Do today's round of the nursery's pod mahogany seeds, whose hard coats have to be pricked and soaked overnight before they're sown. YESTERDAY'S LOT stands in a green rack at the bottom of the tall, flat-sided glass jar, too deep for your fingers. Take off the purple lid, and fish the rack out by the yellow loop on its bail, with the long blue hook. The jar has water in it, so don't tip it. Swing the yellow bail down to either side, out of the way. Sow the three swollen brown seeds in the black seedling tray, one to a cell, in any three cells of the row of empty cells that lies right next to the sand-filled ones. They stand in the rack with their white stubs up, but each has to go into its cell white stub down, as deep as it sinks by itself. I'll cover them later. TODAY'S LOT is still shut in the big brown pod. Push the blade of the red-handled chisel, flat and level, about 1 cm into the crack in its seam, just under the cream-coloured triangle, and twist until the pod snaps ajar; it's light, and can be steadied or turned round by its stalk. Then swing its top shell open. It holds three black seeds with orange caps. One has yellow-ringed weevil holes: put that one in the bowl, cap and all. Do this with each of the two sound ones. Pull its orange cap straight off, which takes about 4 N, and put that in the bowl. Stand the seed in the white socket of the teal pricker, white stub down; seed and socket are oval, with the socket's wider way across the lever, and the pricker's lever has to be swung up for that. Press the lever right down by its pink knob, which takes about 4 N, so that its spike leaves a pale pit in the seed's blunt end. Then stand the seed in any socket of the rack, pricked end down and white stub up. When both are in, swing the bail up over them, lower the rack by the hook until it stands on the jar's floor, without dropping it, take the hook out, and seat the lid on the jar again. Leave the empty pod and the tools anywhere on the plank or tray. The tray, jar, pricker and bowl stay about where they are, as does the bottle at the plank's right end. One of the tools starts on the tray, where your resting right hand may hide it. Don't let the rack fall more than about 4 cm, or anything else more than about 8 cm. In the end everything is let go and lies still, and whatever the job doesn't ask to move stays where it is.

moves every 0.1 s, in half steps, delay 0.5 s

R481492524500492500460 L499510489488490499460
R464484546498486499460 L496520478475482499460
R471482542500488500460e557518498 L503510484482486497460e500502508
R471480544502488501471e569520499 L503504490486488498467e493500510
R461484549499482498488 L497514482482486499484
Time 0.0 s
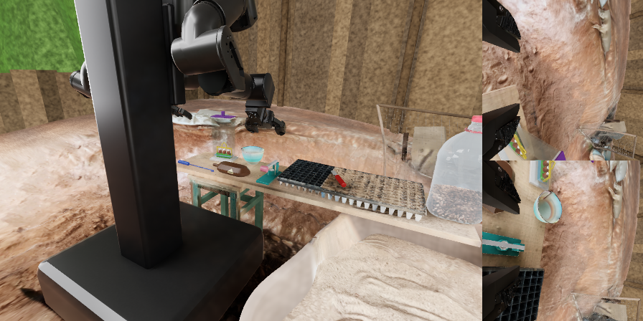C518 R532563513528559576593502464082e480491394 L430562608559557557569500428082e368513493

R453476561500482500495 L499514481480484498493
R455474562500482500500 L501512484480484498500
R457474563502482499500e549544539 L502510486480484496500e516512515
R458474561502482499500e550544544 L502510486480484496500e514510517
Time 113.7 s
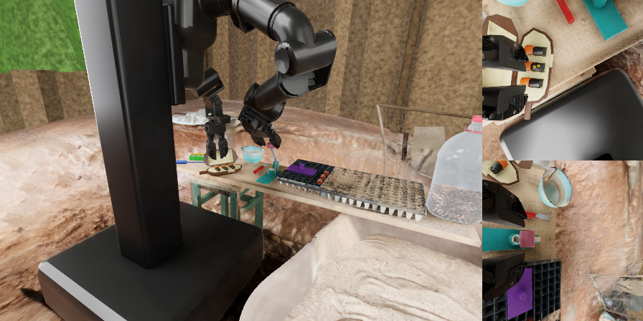C518 R534575513540568562585500447044e535491402 L475594529506600497412503452023e419492571

hold
hold
hold
L500528500
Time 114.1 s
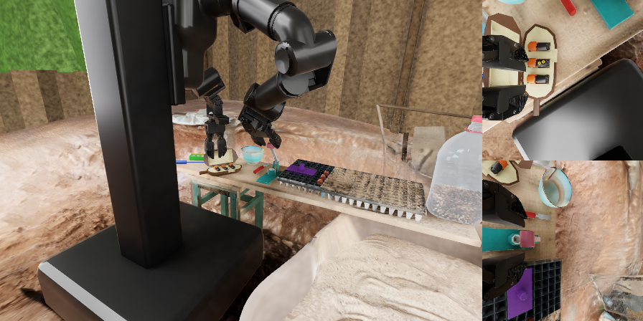C518 R534575513540568562585500447044e535491402 L473593530501600500409501458023e423490572

L498558499498500501500
L495556496
L499538498
R488486497510488501488 L503526497
R476470495522478502488 L502526499
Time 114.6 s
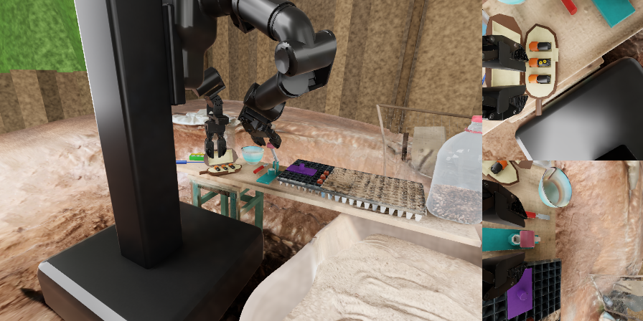C518 R534575513540568562585500447044e535491402 L474595531501600501409501459023e423490571

R466478494527474501491 L501516498
R461486499527474501500 L501506498
R458494502527474501500 Le489512495
R458494509527474501500 Le489512495
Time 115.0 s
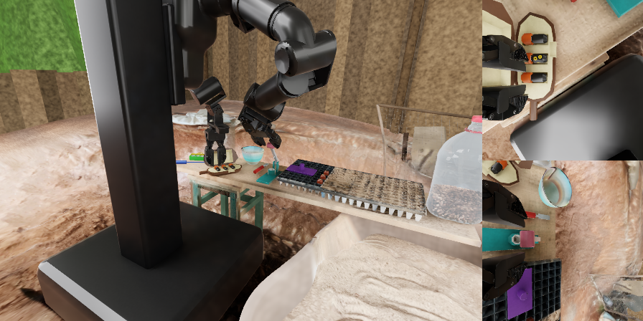C518 R533573514537565566586502450042e535489401 L473604531499600499409499458023e423493569

R458498509527476501500 L501502496501500498476
R458496515529476500500 L501500498501502498476
R458498515529476500500 L499502498500500500482
R460496517529476500500 L499502498500500500482
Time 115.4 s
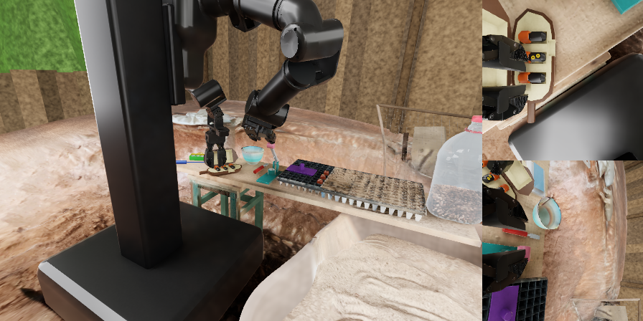C518 R525568515521549585595511470033e536485399 L473605531499600500409499459023e423494568

R461496518527474500500 L499486498500500500482
R461496518527474500500 L499470498
R463496519527476500500e465554534 L506446502492500498490
R463496519527478501500e464556539 L513430506487500494490e468470532
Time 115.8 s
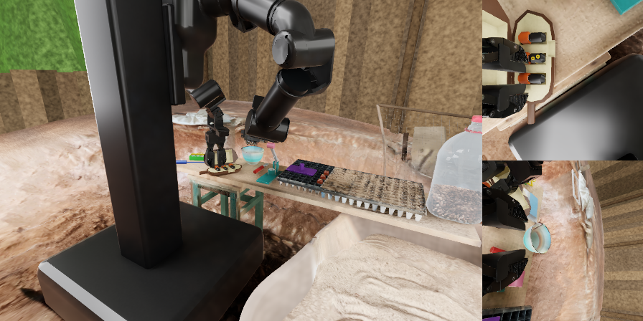C518 R515566518503530595598517491033e532490399 L473605531500600500409500459019e422495568

R480498513518486501500 L514448510493498496490e472480523
R479498515519484499500 L520456510481498493490
R463494519525478501500 L524450509468498489490
R458494523529476500500 L530442525467494486490
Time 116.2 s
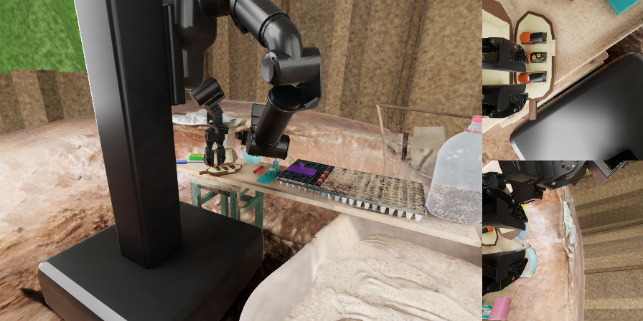C518 R506564520486512598598517512033e527498404 L472602530500600499409499459019e421494569

R458496521529474500500 L530440519465494486490
R479500515516486501500 L529442521465494486490
R497504510 L529444523464494488490
L520468518479496492490
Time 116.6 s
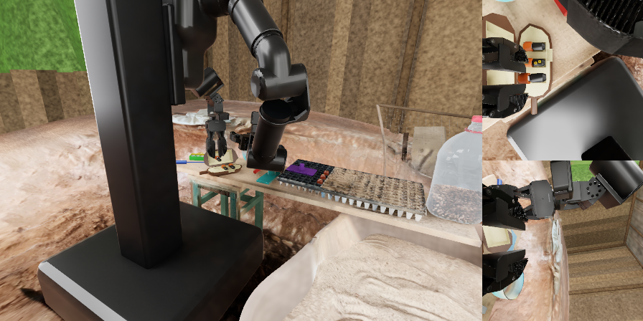C518 R498563523469493595594514531033e521508413 L476590531504598482409497459019e412487575

R501498504 L518472516483496493490
R501496504 L517466505477498491490
R501496504 L518468516479496492490
R499498504 L510482509488498497490
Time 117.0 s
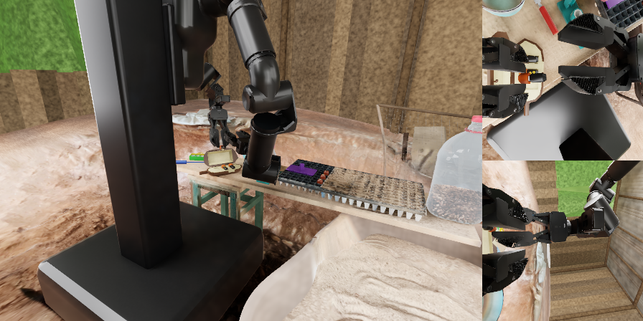C518 R493562525459482589590510543033e517516423 L480579532513591460409494458019e401482579

L508486507490498497490
L507482504487500496490
L508484507488498497490
L508486507491498495490
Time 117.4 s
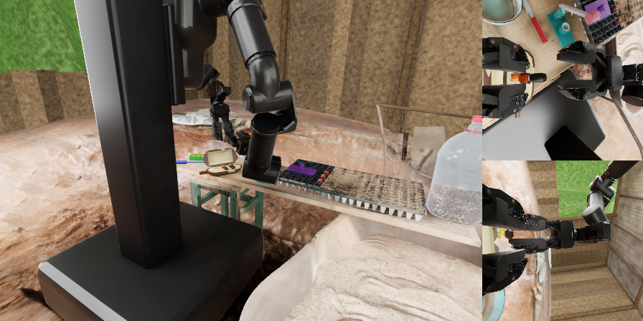C518 R493562525459482589590510543033e517516424 L484572535519581445410492457019e397481580

L507486504491498495490e492510493
L505488506490498497490
L507488504490498497490
L505490504
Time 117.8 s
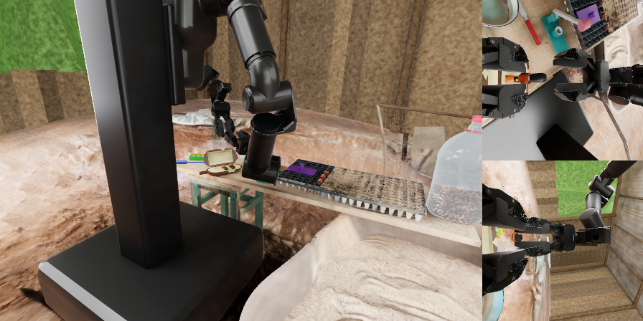C518 R493562526459481589590510543033e517516424 L486569535521577440410491458019e395481579

L501496502
hold
hold
hold
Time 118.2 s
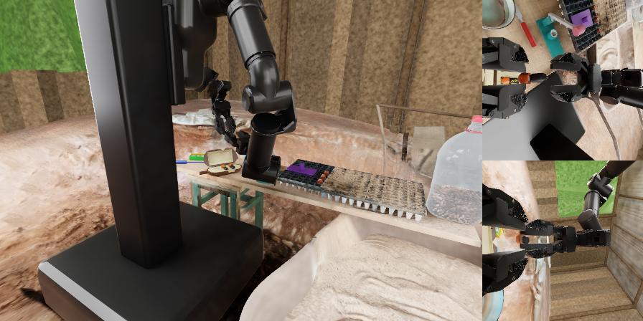C518 R493562526459481589590510543033e517516424 L487566536524572434410490457019e394483579

R495498511
R489494524
R493492519
R495492517
R493496519
R493494517
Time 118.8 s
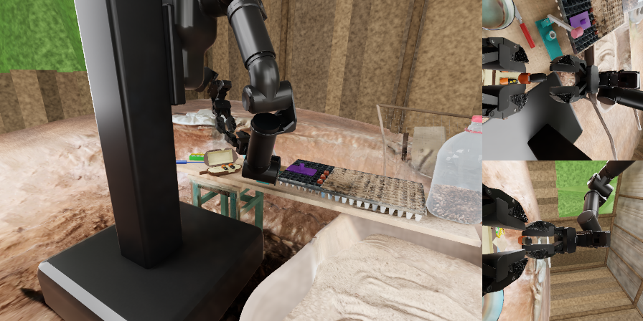C518 R492562526459482590590510543033e517516424 L487566536524571434410490457019e394483579

R498496508
R501498502
R501498502502500501467
R501498502502500501467
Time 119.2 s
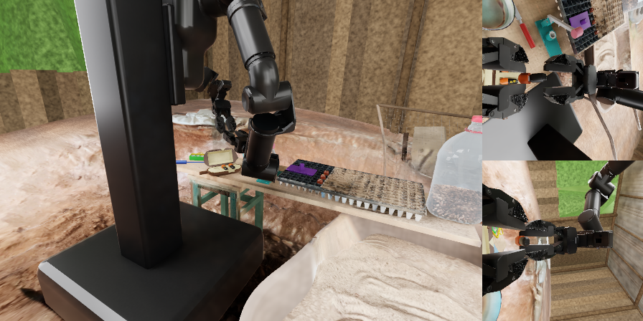C518 R490561530459482589590510543033e517516425 L487566536524571434410490457019e394483579

R499500502500500500476
R500500500500500500485
R500500500500500500485 L501498498513502506490
R501500498500500500485 L501498498528504512490
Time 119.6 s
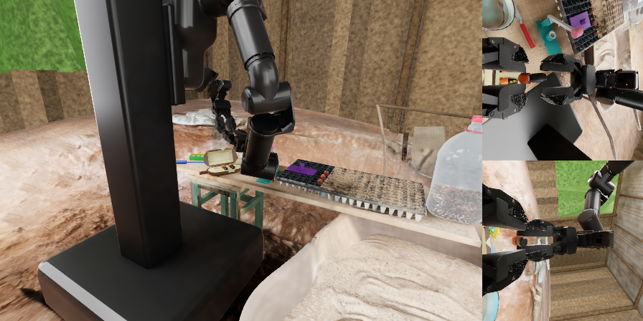C518 R490561531459481589590510543024e517516425 L487565536524571434410490457019e394483579

L501500502526504512490
L498502506515504506490
L495508511508502502490
L494510515
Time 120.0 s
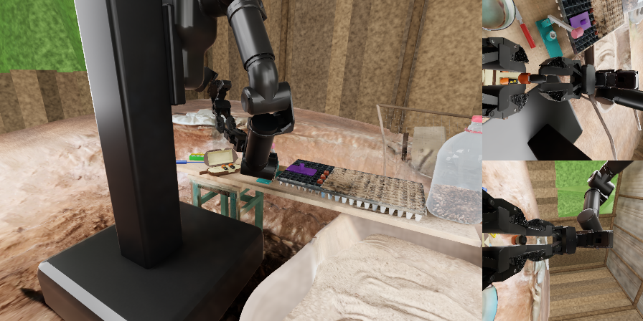C518 R490561531459481589590510543017e516517426 L487566536524572435410490457019e394482579

L491512516
L491512516
L494510515
L495508511
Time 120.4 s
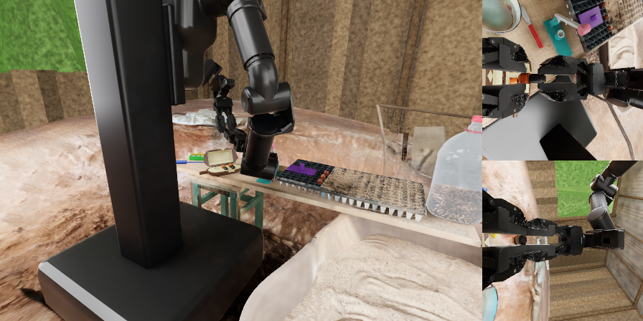C518 R490561531459481589590510543017e516517425 L487565536517582445410491458019e398479581

L498504506
L499504504
L499504504
hold
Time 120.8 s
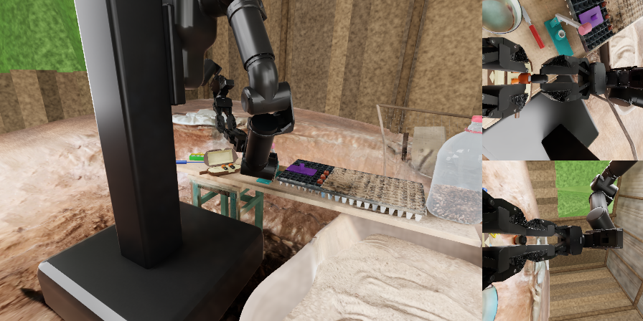C518 R490561531459481589590510543017e516517425 L486566538517582445410491458019e397479581

L494508513
L490516522
R514512494490508499490 L518520526510502501490
R531524488480518498490 L552520523519506499490
R522520488484514499490 L551508511516508496490
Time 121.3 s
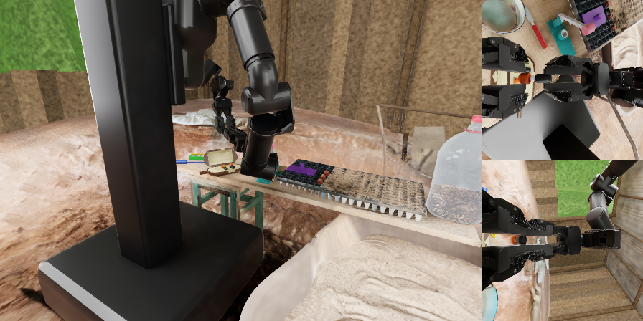C518 R490561531459481589590510543017e516517425 L486567538517582446410491457019e397479581

R517514490485512500490 L546512522518506497490
R522518490484514499490 L552520536522506496490
R525520486481514501490 L563518535523508494490
R522520488481514501490 L557520539524508496490
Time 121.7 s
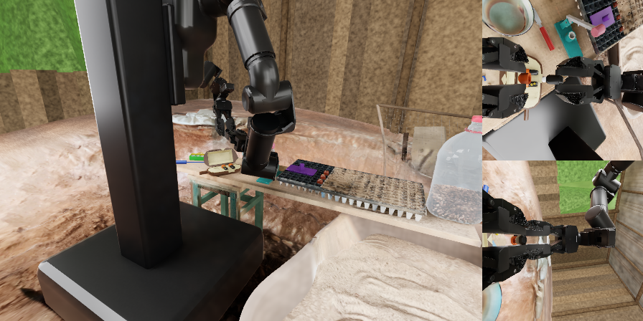C518 R494564530465488593593512536017e517515422 L490571543516586451409493459019e401480580

R524518488482514499490 L555522541524508496490
R522520488484514499490 L554520543524508496490e551510483
R524520488482516499490 L554522543522508496490e549514481
R525522486479516500490 L555524539522508496490
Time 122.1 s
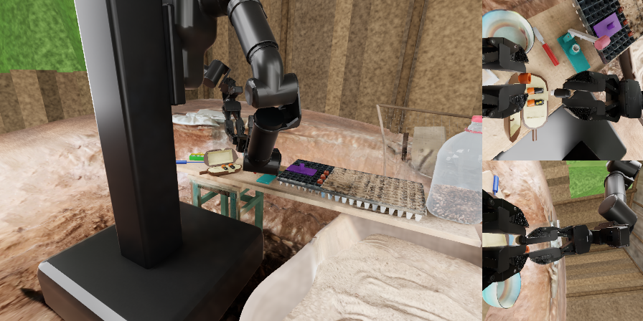C518 R498567528474497596595515526016e519511415 L498574548516591461408500462019e410480580

R522516488484514499490 L550524537520508497490
R527522487479518500490 L536534525515506498490
R534528483475522499490 L529544521511504499490
R537528481473522499490 L515556504
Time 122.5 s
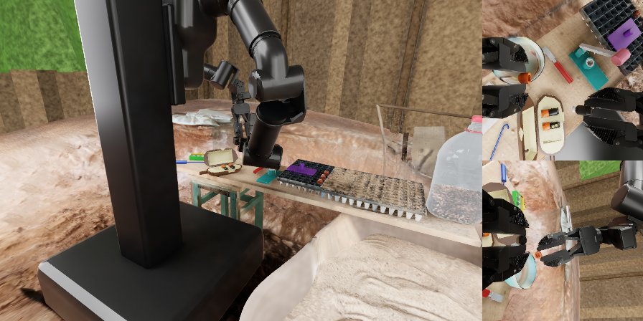C518 R504571526485511598598517513016e521506409 L509578557517596476406509468019e421480577

R536528483473522500490 L507558496e516540465
R538526484473522500490e496486484 L502560492e512544464
R538528484473522499490e491492487 L503560488
R540528484473524499490 L505534491500500500514
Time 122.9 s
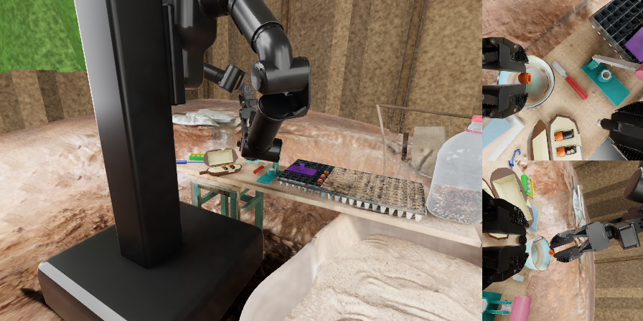C518 R511578523501528596598517494016e522501404 L519586565518598489405514474019e430484572

R537526486475524499490 L503510497500500500509
R535526485475524499490 L504498499501500498507
R535528485473522500490 L502498499
R536524490477520500490 L501468498
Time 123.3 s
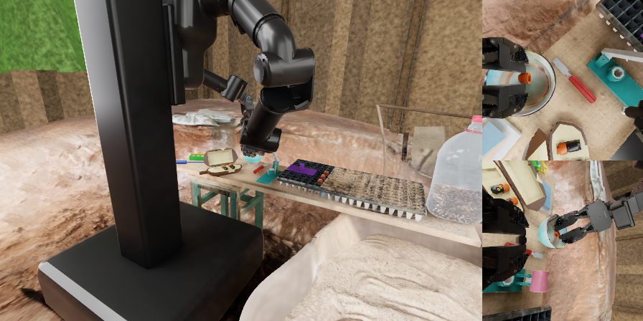C518 R519584519514545588596514477016e523497401 L519596565517598489404514474019e434489567

R538518497480520498490 L498440501
R526516497484516499490 L502440507e472488523
R511502505496506499490 L501452488494490492473e460504517
R503498505 L497456468489480487473
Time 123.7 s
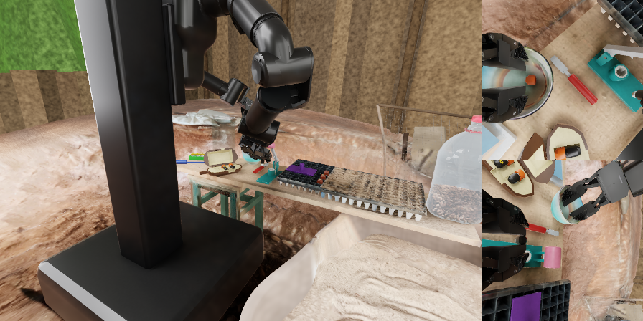C518 R527591514529562573591507458016e522498401 L520599564518598489404514474026e435491565

L495478451484474485481
L499500446482472482500
L494516442482470482500
L494516442482470482500
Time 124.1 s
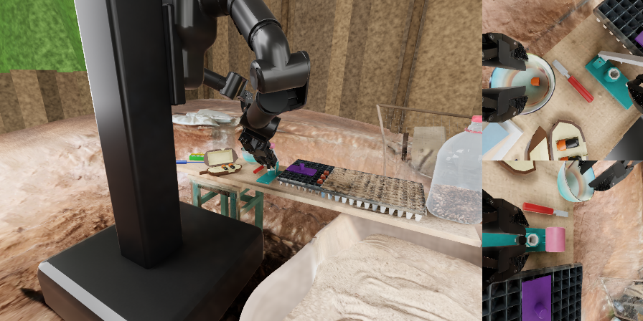C518 R533595512538571560585500447016e521501403 L519589564520597489405516472020e429489569

L494516442482470482500
L496516443482470482500
L494516442482470482500
L494516442482470482500
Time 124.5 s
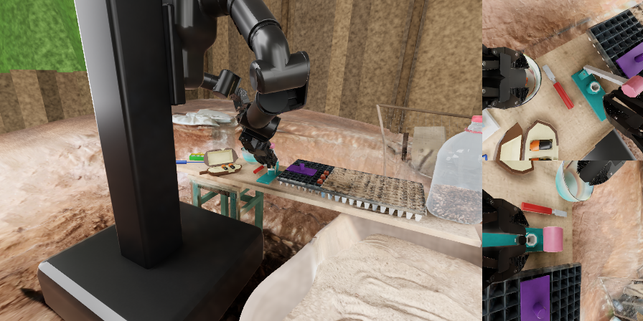C518 R533595512538570560585500447016e521501403 L519587555534593485416523451000e419495569

L494516442482470484500
L493516444482470484500e450548434
L493516444482470482500e450546429
L491516443482470482500
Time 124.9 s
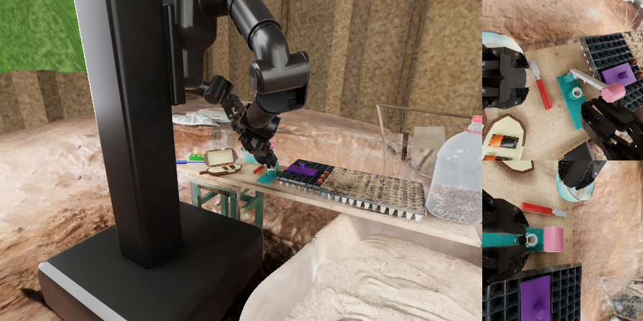C518 R533595512538570560585500447016e521501403 L519590546548586484430527434000e410503563

L493516444480470482500
L495516444480470482500
L491520445482470484500
L493516444482470484500
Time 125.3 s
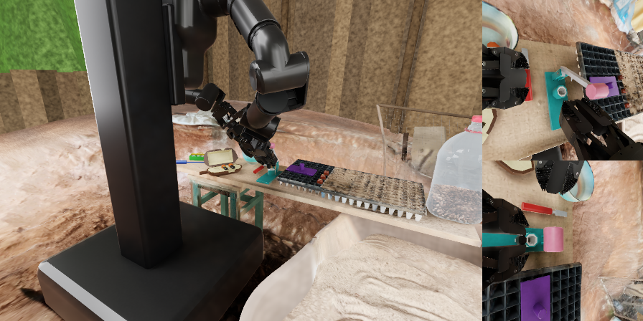C518 R533595512538570560585500447016e521501403 L519593535564576488452526416000e400513550

L496516443482470482500
L495518444482470482500
L494514463488482492500
L494510469490484493500
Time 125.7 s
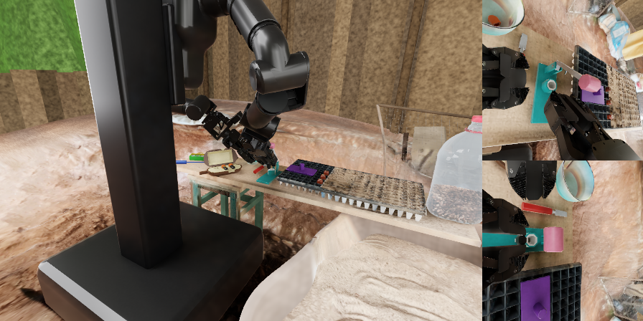C518 R533595512538570560585500447016e521501403 L518596525575566494475521405000e393519537

L501504475491480489500
L497512462488482490500
L498508477493490494500
L498504487495490494500
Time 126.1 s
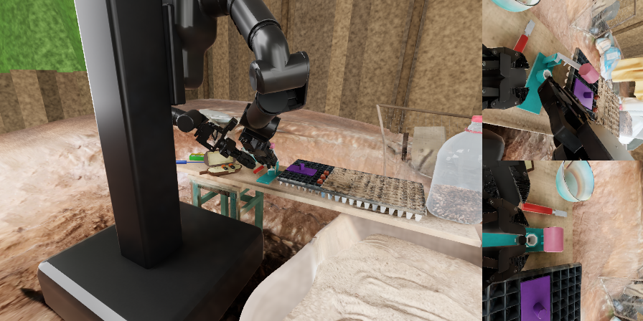C518 R533595512538570560585500447016e521501403 L517599516582557502493513401000e389522525

L499502489495490494500
L499506481493490496500
L501504484493490494500
L500504485495490494500
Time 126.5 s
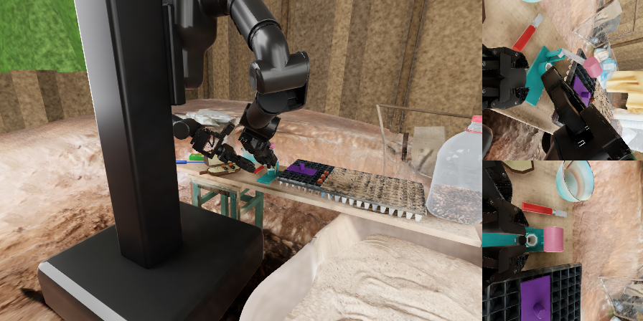C518 R533595512538570560585500447016e521501403 L517600511585552508505507400000e389523517

L498506487495492496500
L501502488495494496500
L501500496
hold
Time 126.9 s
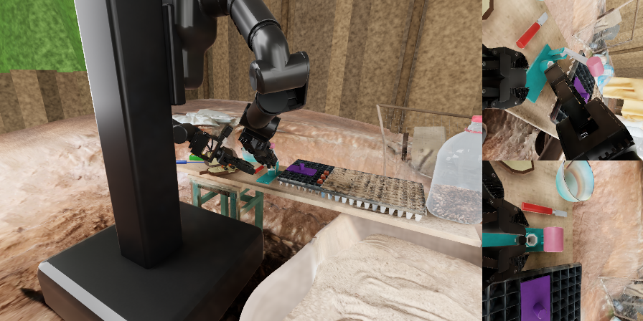C518 R533595512538570560585500447016e521501403 L517601508586549512512503401000e389523513

hold
hold
hold
hold
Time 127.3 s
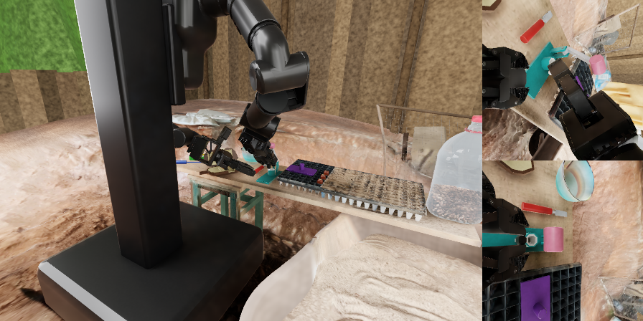C518 R533595512538570560585500447016e521501404 L516602505587547514517500401000e391523510

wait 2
R513502520 L514506502
R525504543 L527512506
R526506541 L535514510
R518510526 L535514514
R506520508 L521508508
R501524502 L507502504
R499526498 Le506500516
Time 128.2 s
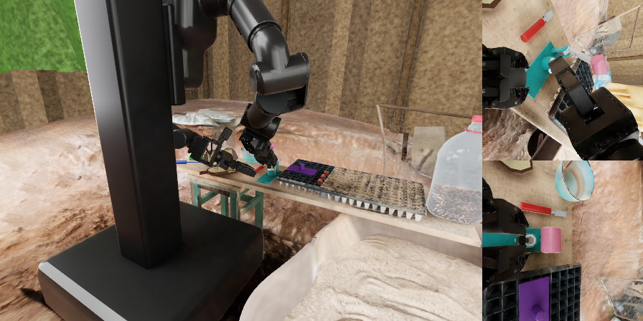C518 R535595516537571560585500447016e521502405 L519603506587547515517499401000e393524509

R501524498 Le505500518
R499516498
R500506500
R500500500501500498525 L498508501
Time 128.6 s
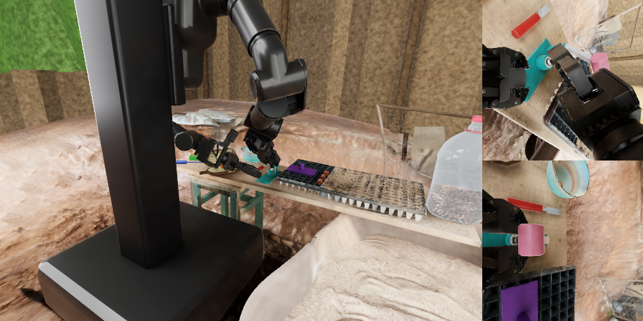C518 R537598520538570560585500447016e521505409 L523605507587547515517499402000e399524509

R500500500500500500525 L498512499
R497472495500500500521 L500512500
R494442492500500500509 L504508499
R490428485502500499507 L502510501
